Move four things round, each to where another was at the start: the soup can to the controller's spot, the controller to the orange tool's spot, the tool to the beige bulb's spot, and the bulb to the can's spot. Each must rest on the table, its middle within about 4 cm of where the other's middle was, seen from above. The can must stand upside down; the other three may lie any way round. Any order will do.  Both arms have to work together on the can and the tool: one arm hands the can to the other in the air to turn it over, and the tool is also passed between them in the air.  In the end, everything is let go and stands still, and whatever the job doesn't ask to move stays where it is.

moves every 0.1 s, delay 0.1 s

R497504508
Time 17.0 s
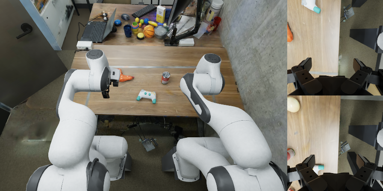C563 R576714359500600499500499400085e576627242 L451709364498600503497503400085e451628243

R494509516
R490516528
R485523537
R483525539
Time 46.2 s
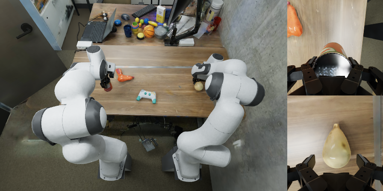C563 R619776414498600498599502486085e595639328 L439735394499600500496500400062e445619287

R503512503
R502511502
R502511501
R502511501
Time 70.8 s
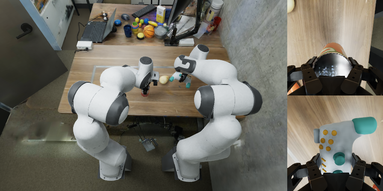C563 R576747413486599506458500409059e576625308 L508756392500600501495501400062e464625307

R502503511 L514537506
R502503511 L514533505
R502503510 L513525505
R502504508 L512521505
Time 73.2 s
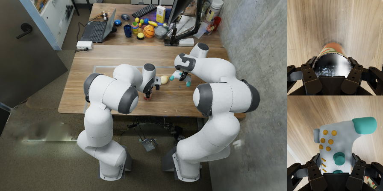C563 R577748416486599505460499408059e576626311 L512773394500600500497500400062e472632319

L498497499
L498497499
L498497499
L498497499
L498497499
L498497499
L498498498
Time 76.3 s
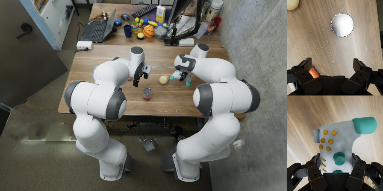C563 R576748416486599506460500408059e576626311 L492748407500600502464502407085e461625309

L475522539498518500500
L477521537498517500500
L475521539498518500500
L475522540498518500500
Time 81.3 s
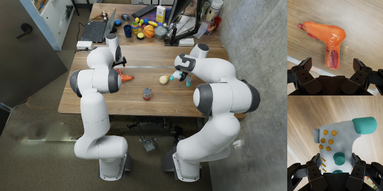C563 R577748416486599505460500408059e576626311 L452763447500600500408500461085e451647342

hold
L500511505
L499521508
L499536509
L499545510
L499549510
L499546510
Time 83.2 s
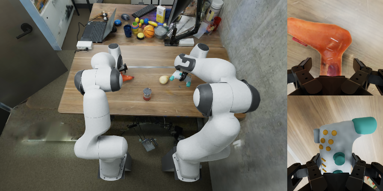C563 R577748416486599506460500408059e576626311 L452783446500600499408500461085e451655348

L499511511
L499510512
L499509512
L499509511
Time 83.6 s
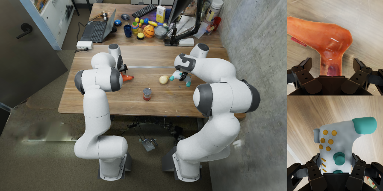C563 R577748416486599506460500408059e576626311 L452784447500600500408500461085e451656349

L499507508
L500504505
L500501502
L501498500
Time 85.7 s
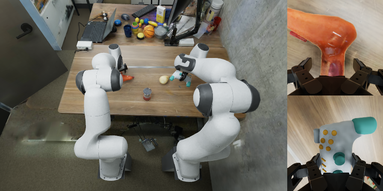C563 R577748416486599506460500408059e576626311 L452786449500600500408500461085e451658350

L500501500499499500460
L500501500499500500460
L500500501500500500460
L500500502500500500460
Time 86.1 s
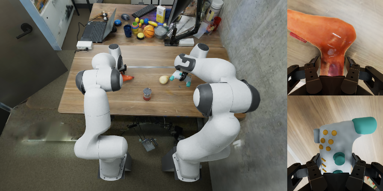C563 R577748416486599506460500408059e576626311 L452786449500600500408500460051e451658350

L500501502500500500460
L500500502500500500460
L500500502500500500460
L500500502
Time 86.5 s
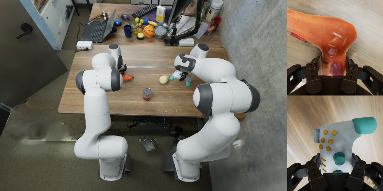C563 R577748416486599506460500408059e576626311 L452786449500600500408500460049e451658350

L500500502
L500500502
L500500502
L500500502
L500500502
L500501502
hold
L500502501
L500502501
L500502501
L500502501
L500502501
L500502501
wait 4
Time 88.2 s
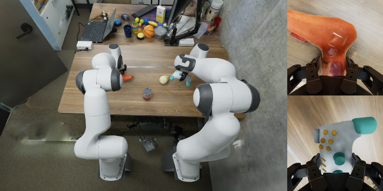C563 R577748416486599506460500408059e576626311 L452786449500600500408500460049e451658350

L500489500
L500478500
R493501501 L498464498
R486502503500501500490 L496451495500498500490
R480502504 L495444491
R470503507500503500490 L488442485500495500490
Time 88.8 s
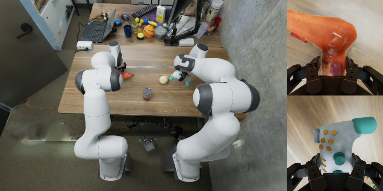C563 R575748416486599505459499409059e576626311 L452779451500600500408500460049e450656349

R464504510501503500490 L482445479500492500490
R459505512501504499490 L478450472500490500490
R468505511501503499490 L481463472499492500490
R467506511501503499490 L478470467499490500490
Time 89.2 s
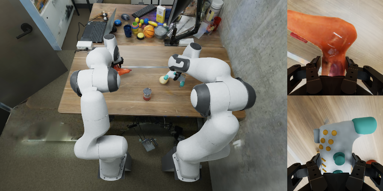C563 R563749418486599505456498410059e573627313 L445763450499600500412499453049e449648343

R465506512501503499490 L475475464499487499490
R461506513502504499490 L470476462500484499490
R467505512502503499490 L476479465500487499490
R465505512502503500490 L475479464500486498490
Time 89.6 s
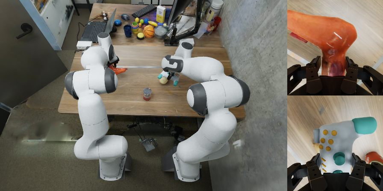C563 R552750421487599506453499412059e570629316 L436757444497600500418498442049e447642337

R464505513501504500490 L474479463500485498490
R460505514501504500490 L471479460501483497490
R467504513501503499490 L478482465501486497490
R464505513502503499490 L478481464501485496490
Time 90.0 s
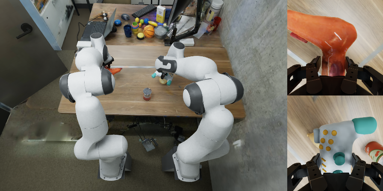C563 R542752423486599506449498414059e567630319 L427754438496600499426497433049e445639333

R463505513502504499490 L477481464501484496490
R459505514502504500490 L475480462501482496490
R466504513501503500490 L481483466501486496490
R464505514501503500490 L480482465502485496490
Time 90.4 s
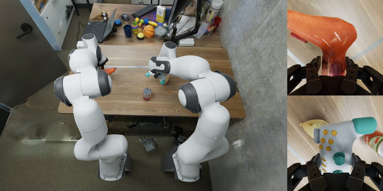C563 R529753426487599506446498416059e563633322 L415749431496600498438496422049e443635328

R463505514501504499490 L479482464502484496490
R459505515501504499490 L476481462502482496490
R466504512501503499490 L482483467502485495490
R464504512501503500490 L482482466502485495490
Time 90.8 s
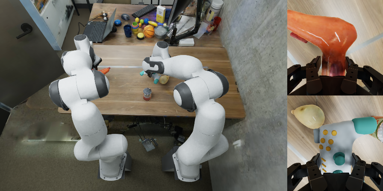C563 R518755429488599508442499418059e559637326 L405746424495600498450496413049e441632323

R463504512501503500490 L481482466502484495490
R459504513501504500490 L478481464502482496490
R466503512500503499490 L484484468502485495490
R463504512500503499490 L489486471502488495490
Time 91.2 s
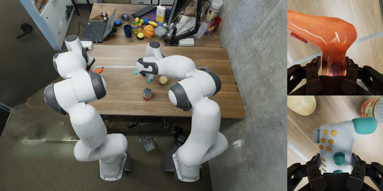C563 R508756431487599509439499420059e554640328 L397742419495600498462496408049e440630319

R461504513500503499490 L493488474502489495490
R457504515501504499490 L495489476502489496490
R466503513501503499490 L500491480503492496490
R464504514501503499490 L505493484503494496490
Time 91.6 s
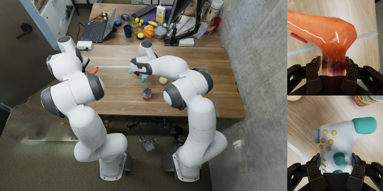C563 R495757434488599509436499423059e549645332 L390739414496600498472496404049e439628316

R463504515500503499490 L509495487503497496490
R459503516501504499490 L511496489502497496490
R467502515501503499490 L512496490502498496490
R464504515501503499490 L512496490502498496490
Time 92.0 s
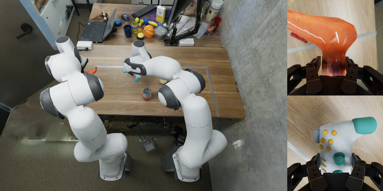C563 R483759437488599509433498426059e544651335 L389739413496600498474497404049e439628315

R463506515501503499490 L511496490502499496490
R459508517501504498490 L508497492502499497490
R466506516502503498490 L505498495
R467514515502502499490
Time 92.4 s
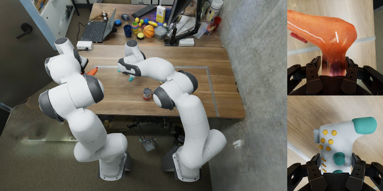C563 R473761439488599508430498429059e538659337 L392737410500600499476499403049e439626312

R468522515502502499490 L499502502
R468528515502503499490 L498503504
R476523514502502499490 L498503505
R481527512 L497503505
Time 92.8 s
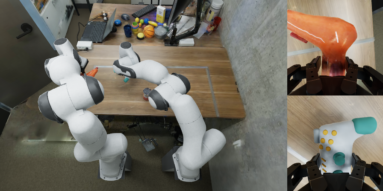C563 R465767441488599509428498430059e534667340 L393737409500600500476500403049e440626311

R487527511 L497503504
R491526509 L497503503
R493524509 L498503503
R493519508 L498503502
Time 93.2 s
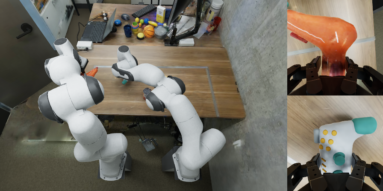C563 R462777442489599508428498431059e531677342 L392737410500600500475500403049e440626311

R493511508503500499490 L499503502
R493507508503500499490 L499501502
R494505508503500500490 L499500502
R495505507503500500490 L499499502
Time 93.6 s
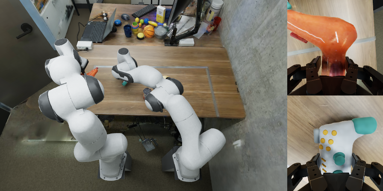C563 R461783442489599508427498431059e530682343 L392738410500600500475500403049e440626312

R497506506503500499490 L499498502
R497506506503499500490 L499498502
R496505506503499500490 L499499502
R496505506503499500490
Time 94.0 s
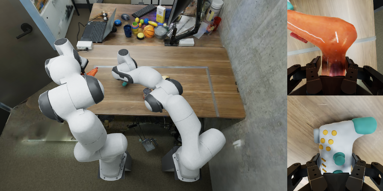C563 R461786442490599508427498432059e530684344 L392738410500600500475500403049e440626312

R496502506503499500490
R496501506503499500490
R497501505503499500490
R497501505503499500490
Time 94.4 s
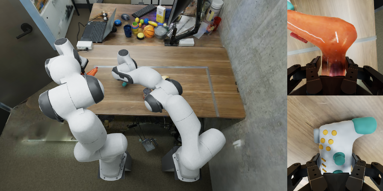C563 R461786443490599508427498432059e530685344 L392738411499600500475500403049e440626312

R497501505503499500490 L501499498
R497501505503499500490 L501499498
R497501504 L501499498
R498501503 L501499498
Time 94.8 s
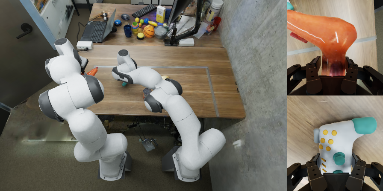C563 R460786443489599509427499432059e530685344 L392738411499600500475500403049e439626312

R499501502 L501499498
L501499499
hold
hold
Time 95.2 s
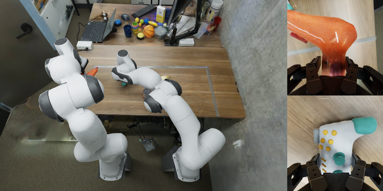C563 R460786444490599511427500431059e529686343 L392738411500600500475500403049e439626312

hold
R501500500500500500526
R501500500500500500526
R501499500500500500526
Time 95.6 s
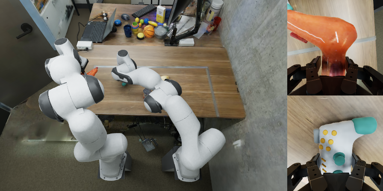C563 R460786444490599511427500431066e529686343 L392738411500600500475500403049e439626312

R501499499500500500519
R501488497499500500508
R502478495
R505464493 L507498499499499497490
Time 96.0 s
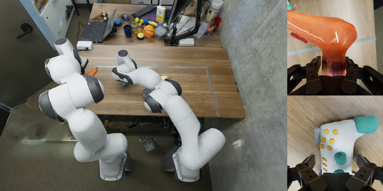C563 R460786445489599512427500431085e529685343 L392738411500600500475500403049e440626312

R508452490 L514497499499499495490
R511448486498499500500 L518497499499498494490
R518447478498498502500 L526495499498498491490
R524450472498497505500 L534494499498497488490
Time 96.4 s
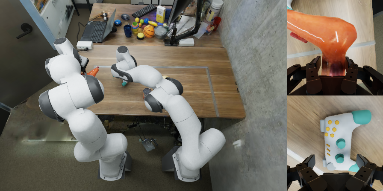C563 R459773447487598515427501431085e531678342 L396737410506600498477500403049e440626312

R529451467499496507500 L539492498497496486490
R525465467497497507500 L528494499498497491490
R528470462497495510500 L530493498498497490490
R529473459499494513500 L536492497498495487490
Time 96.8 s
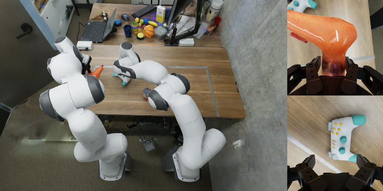C563 R464763445482597517428499430085e535665339 L406736410518598496480499402049e440626313

R530475458500493515500 L539492496497494486490
R534476456500493516500 L543491496497494485490
R536476454501493516500 L545491496496494484490
R534477455502493515500 L542491496496494485490
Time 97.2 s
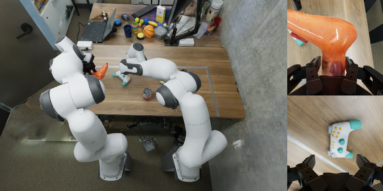C563 R471756441464592519433489427085e546652336 L420734410536593494485499401049e441626313

R534478454502493515500 L543491496496493484490
R533478454503493515500 L543492496496492484490
R530480456503493514500 L541493496495492485490
R531480457504493514500 L542494495495492485490
